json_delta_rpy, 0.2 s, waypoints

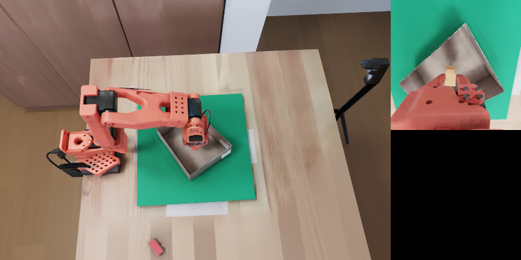R 194 -8 54, 0 -1 -100, -1 -100 1, 14. Camera 184 -202 664, 2 35 -94, 100 -5 0

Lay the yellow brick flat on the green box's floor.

{"arm": {"position": {"x": 0.0, "y": 0.0, "z": -14.0}, "rotation": {"roll": 0.0, "pitch": 0.4, "yaw": 0.2}, "grip": 0.00}}
